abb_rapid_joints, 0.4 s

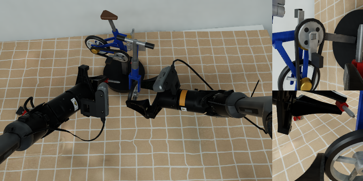R joints 18 113 -49 -60 -52 44, 369 -21 105, 41 85 -32, 83 -50 -25, 79. L joints -18 100 -49 46 -25 39, 409 72 126, 67 -58 -47, -53 8 -85, 13. Camera 12 26 776, 48 -6 -88, -13 -99 0
T_ROB_R: MoveAbsJ [17.6,112.7,-49.0,-59.9,-52.4,43.5], vmax, fine, tool0;
T_ROB_R: g_MoveTo 79.2;
T_ROB_L: MoveAbsJ [-18.2,100.4,-48.8,46.3,-25.2,39.1], vmax, fine, tool0;
T_ROB_L: g_MoveTo 12.5;

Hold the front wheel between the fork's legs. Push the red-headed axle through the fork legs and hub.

T_ROB_R: MoveAbsJ [17.6,112.6,-49.0,-60.1,-52.3,43.6], vmax, fine, tool0;
T_ROB_R: g_MoveTo 38.6;
T_ROB_L: MoveAbsJ [-19.7,102.2,-48.9,46.4,-29.5,47.4], vmax, fine, tool0;
T_ROB_L: g_MoveTo 0.0;
